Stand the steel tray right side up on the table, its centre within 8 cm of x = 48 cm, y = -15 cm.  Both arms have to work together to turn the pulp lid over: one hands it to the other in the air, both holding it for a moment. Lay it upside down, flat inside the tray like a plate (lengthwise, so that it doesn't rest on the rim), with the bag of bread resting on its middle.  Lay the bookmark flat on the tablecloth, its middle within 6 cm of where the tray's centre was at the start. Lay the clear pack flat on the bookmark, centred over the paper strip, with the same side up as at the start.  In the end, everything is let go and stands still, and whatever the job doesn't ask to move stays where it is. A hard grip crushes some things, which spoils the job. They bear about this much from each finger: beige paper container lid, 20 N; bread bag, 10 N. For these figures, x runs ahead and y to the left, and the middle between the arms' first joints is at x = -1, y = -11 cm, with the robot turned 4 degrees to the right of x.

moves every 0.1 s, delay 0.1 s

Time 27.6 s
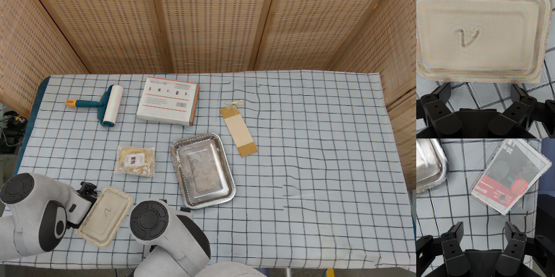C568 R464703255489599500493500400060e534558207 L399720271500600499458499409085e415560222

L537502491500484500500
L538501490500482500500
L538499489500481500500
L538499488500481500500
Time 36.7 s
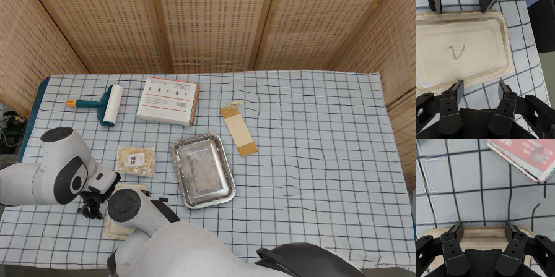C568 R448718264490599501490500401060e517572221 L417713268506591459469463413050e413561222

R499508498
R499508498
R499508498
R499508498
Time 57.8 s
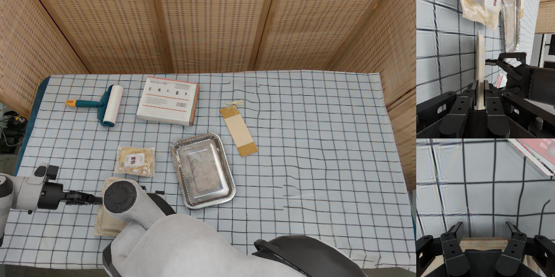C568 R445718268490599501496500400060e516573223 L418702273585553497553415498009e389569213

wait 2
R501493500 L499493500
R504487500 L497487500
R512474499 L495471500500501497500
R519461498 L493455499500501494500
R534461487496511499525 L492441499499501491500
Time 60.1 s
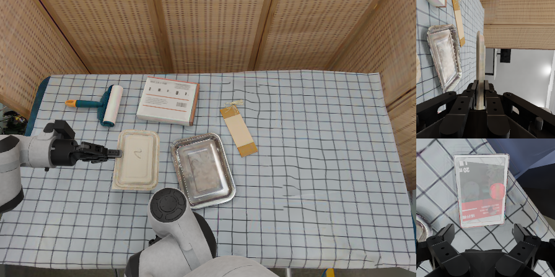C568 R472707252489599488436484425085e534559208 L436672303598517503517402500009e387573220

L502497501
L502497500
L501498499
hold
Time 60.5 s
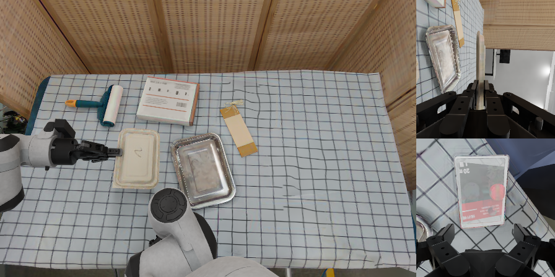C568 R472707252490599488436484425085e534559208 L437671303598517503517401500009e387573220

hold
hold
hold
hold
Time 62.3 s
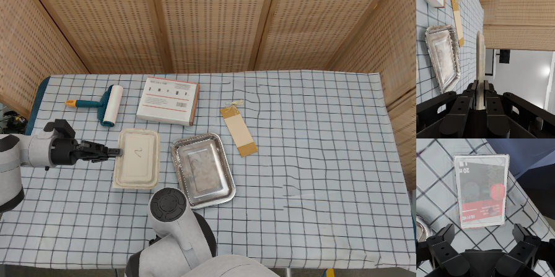C568 R472708252490599488436484425085e533559209 L437671303599517503517401501009e387573220

R498525502
R497521501
R496517501
R494511499501500501500
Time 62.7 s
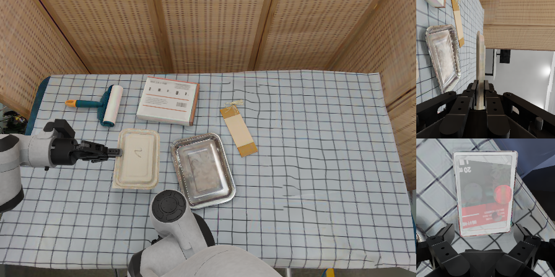C568 R472715252491599487436485425085e529562213 L437671303598517503517402501009e387572220

R493507497502501500500
R493505497504501498500
R494505497507501496500
R495507497509501494500
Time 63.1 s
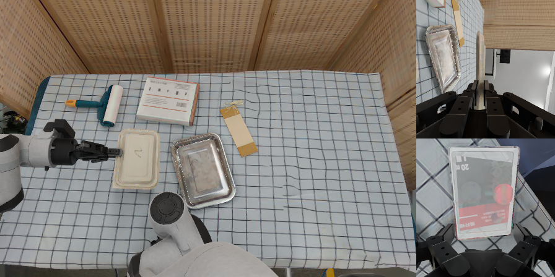C568 R471717251492599488436486424085e527564215 L437671303598517503517402501009e387572220

R496508497510501493500
R498509498509501494500
R499509499507502496500
R499506501505502498500
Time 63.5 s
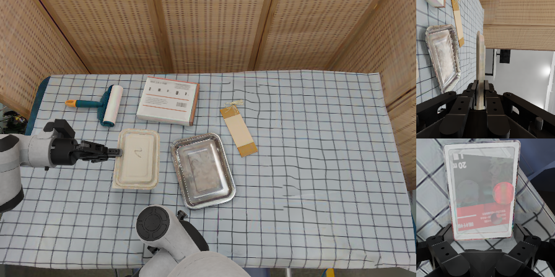C568 R470719250499600496437496423085e523565212 L437671303598517503517401501009e387572220

R500504502504502499500
R500501503503502500500
R499500502
R498499501502502500483
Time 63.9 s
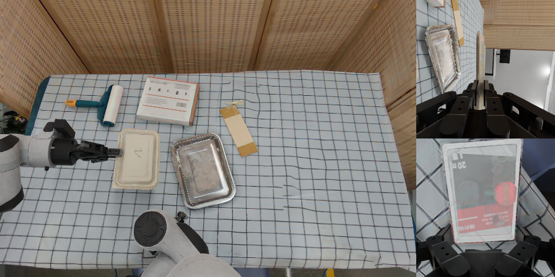C568 R471721250500600498436499423085e521565212 L437671303598517503517401501009e387572220

R498499501502501500483
R498499500502501500487
R499500500501501500489
R500500500500501500489
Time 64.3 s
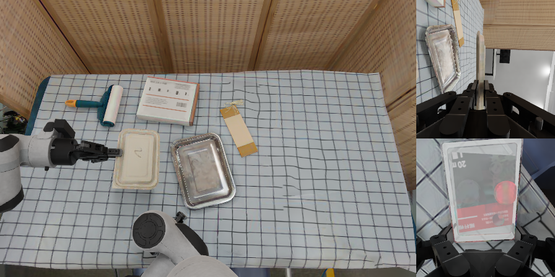C568 R470720251500600500435500424079e520565211 L437671303598517503517401501009e387572220

R501500500500500500489
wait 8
R504490501
R506479502500501500490
R519463511500505500490
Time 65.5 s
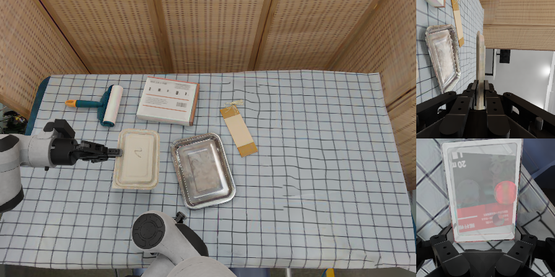C568 R470720251500600500435500424079e521565211 L437671303598517503517401501009e387572220

R531448519499508500490
R543453533499510500490
R550463545498510500490
R554477553498509500490
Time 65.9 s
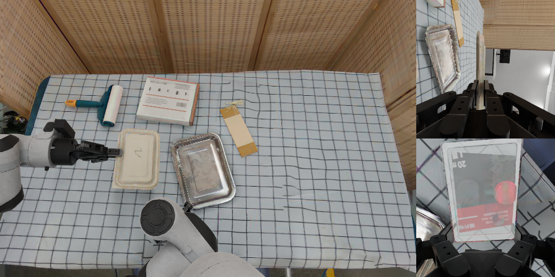C568 R477711260500600502429501429079e528561209 L437671303598517503517401500009e387572220

R554488557498508500490
R550493558497508500490
R544495560497508500490
R538497563496508500490
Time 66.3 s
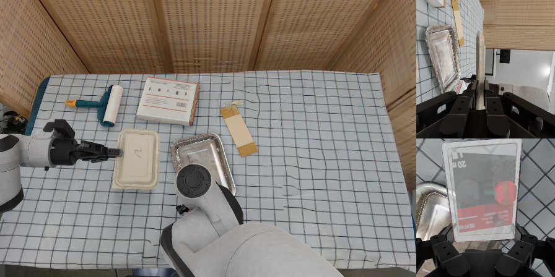C568 R494707278500600503423502437079e535560213 L437671303598517503517401500009e387572220

R534500567496508500490
R530502570496509500490
R528504572496509501490
R524505574496509501490
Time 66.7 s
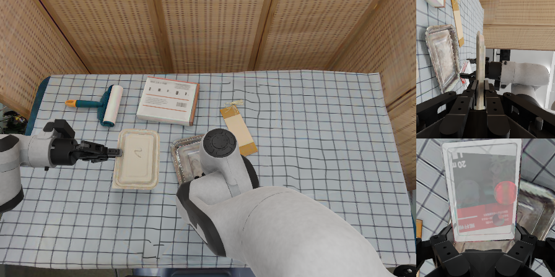C568 R507706298501600503417502445079e536563220 L437671303598517503517401500009e387572220

R522505576496509501490
R518506578496509501490
R516506579496509502490
R514506580496509502490
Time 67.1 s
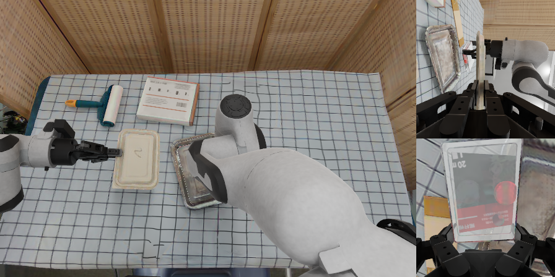C568 R517707320502600503411503454079e534570231 L437671303598517503517401500009e387572220

R514507581496509503490
R514509580497509503490
R513511579497509503490
R506518558497506503490
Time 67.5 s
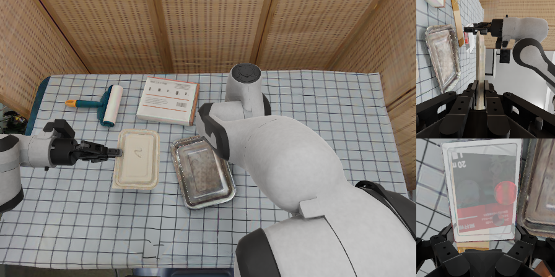C568 R524708343503600503407503464079e534580243 L437671303598517503517401500009e387572220

R498523539497504503490
R491525520497502503490
R486523509496501504490
R486516504497501504490
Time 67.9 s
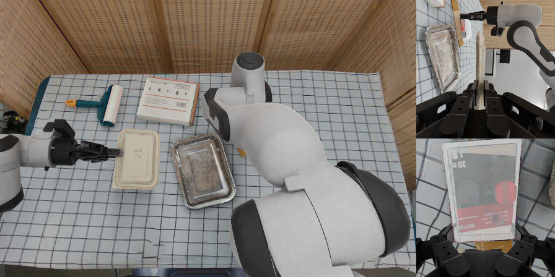C568 R528715354504600503406505467079e533590252 L437671303598517503517401500009e387572220

R487510503497501505490
R488505503498501505490
R489504503498501505490
R489502503498501505490
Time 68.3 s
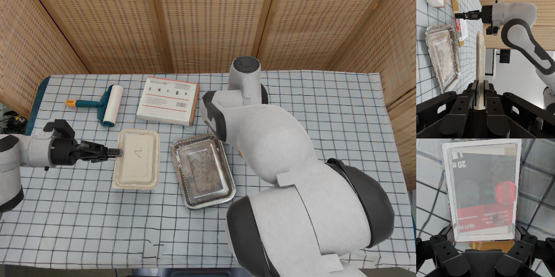C568 R528719355504600501406505467079e532594254 L437671303598517503517401500009e387572220

R489502503498501505490
R489502502498501505490
R489502502498501505490
R489502502498501505490
R489502502498501505490
R491501501498500504490
R494501500498500503490
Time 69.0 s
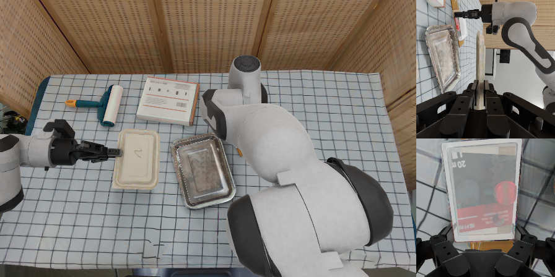C568 R526719355502600501405502468079e533595254 L437671303598517503517401500009e387572220

R497500499
hold
hold
hold
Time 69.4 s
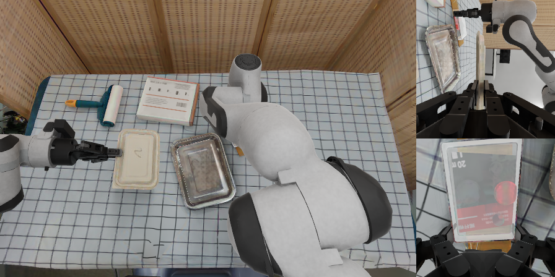C568 R525720356500600500405499468079e533596255 L437671303598517503517401500009e387572220

hold
hold
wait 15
R501499499500500499514 L500500500517503499500
R501499499500500499506 L499500499534506498500
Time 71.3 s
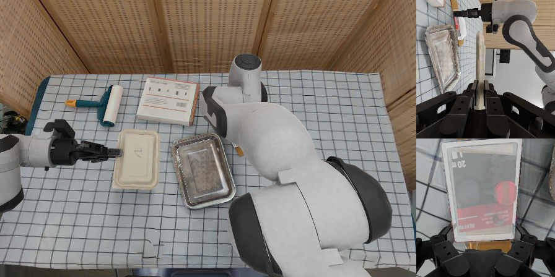C568 R525720356500600499405499468079e533595255 L437671303598517503517401499009e387573220

R501485498500500499506 L499500499547508497500
R500470499 L498499499553509496500
R497449490 L497498499555509495500
R494433479 L497497500557509494500e477517495
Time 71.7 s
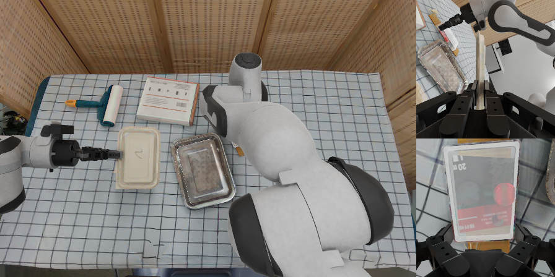C568 R524717355499600498405499468085e534594254 L437672302599514502514412455009e384575220

R486433469493507507460 L497497500557509494500e477518495
R479439462485515516460 L497497500558509494500
R473448460478522523461 L497497500558509495500
R468456464474526528470 L497496500558509495500
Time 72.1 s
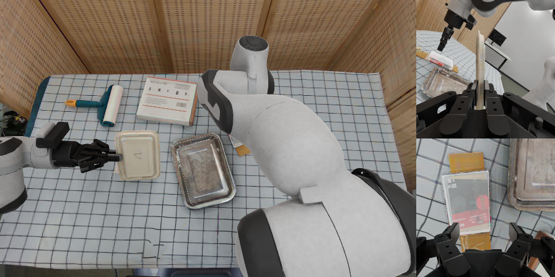C568 R519699346491599489404488474067e536583247 L437672301600510499504451413009e379579219

R466461467472528530480 L497495500558509494500
R464463472471529530490 L497495501558509494500
R462465474471529530500 L497495501558509494500e479521491
R460467474471529529500 L497496502558508494500e481520491
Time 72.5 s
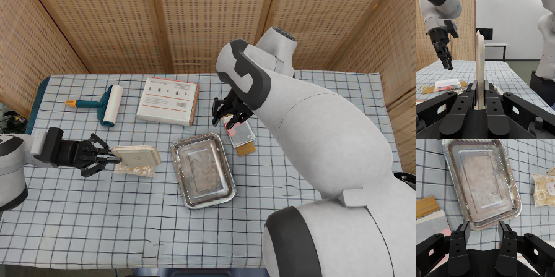C568 R509688333456584468410456508042e543580246 L436672300600508494493508401009e373584217

R456469470470529529500 L497496502541506496500
R453472464470529529500 L498495502524503497500
R450476457469529529500 L498495502511501498500
R448479452468529528500 L498495501506501499500
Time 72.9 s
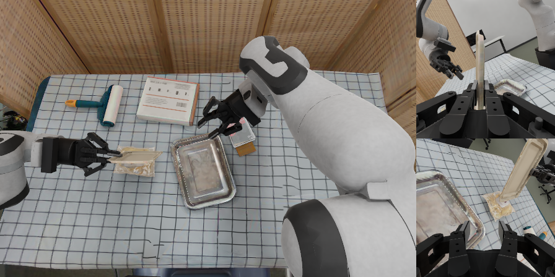C568 R495679323424553463435440546042e549579247 L436672300599507491489546412009e370588217

R448481450468529528500 L498495501503500500500
R449483450468529528500 L498495500
R454488461477521519500 L498495500
R460493472486513510500 L499498500
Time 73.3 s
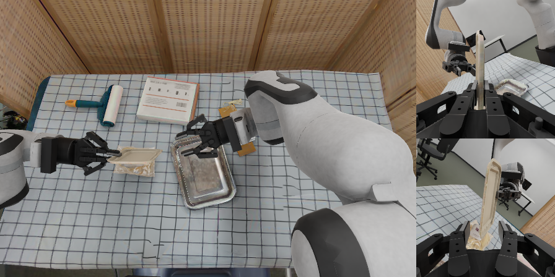C568 R477675309405516475470445578042e550576244 L436671301599507491489549414009e370588216

R469494486494506503500
R475496497498504499500
R478499502500504497500 L502501500
R479502504500504497500 L502501500
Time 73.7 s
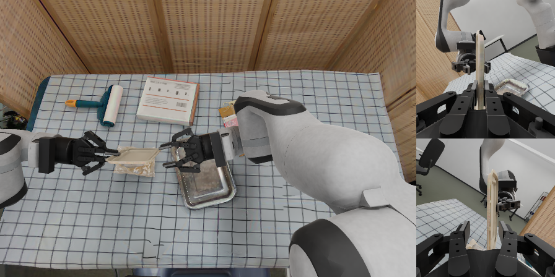C568 R466673301402506479479450584042e548575243 L435671301599507491489550414009e369588215

R486504504500503497500
R492504505499503497500
R498504507499503497500
R500504508499504497500
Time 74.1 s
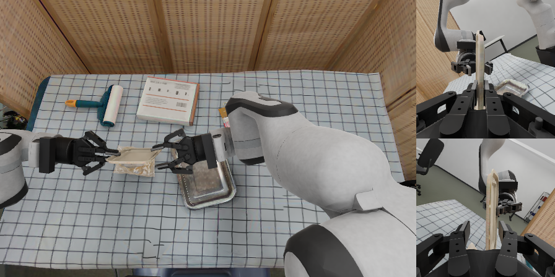C568 R462672300402506479479450584042e547575242 L435671301599506491489550414009e369589215

R501504508499503497500
R501504508499503497500
R501503506499503497466
R500501504499502498466
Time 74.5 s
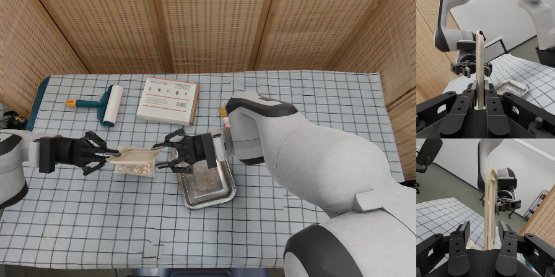C568 R462673302402508481479450584040e547575242 L435671300599506491489549414009e369589215

R499500502500501499470
R499499500500500500479
R500499500500500500489
hold
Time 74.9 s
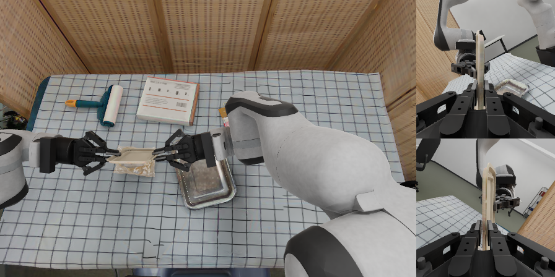C568 R462674302402509482480451585009e547575242 L435671301599507491489549414009e369589215

hold
hold
hold
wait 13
L500500500500500500527
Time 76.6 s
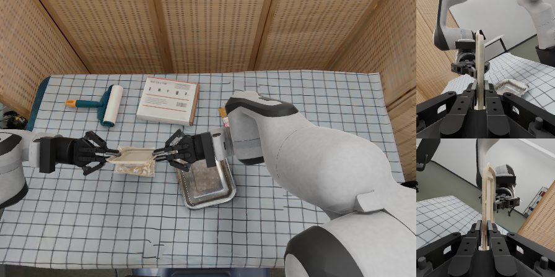C568 R462674302402509482480451585008e547575242 L435671301599507491489549414009e369588215

L500500500500500500527
L500500500500500500524
L500500500500500499516
R499501498 L500500500500500499507
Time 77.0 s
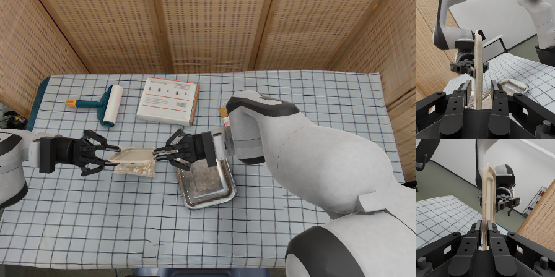C568 R462673303402509482480451585008e547574242 L435671301599507491489549414032e369588215

R498501498
R499501498
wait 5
L487499502
L474498503
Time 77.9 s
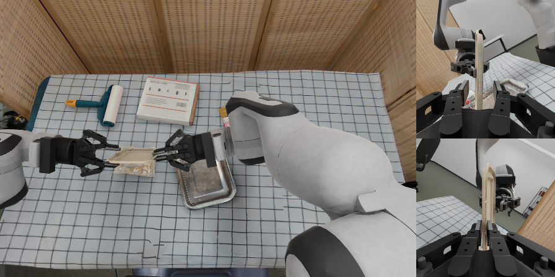C568 R462673302402509482480451585008e547574242 L435671300599507491489549413036e369588215

R512500502 L459500506501500502540
R525500504501499500500 L449501508501501505540
R534504504513495499500 L461508509500499518540
R539507502524491499500 L477513510498498530537
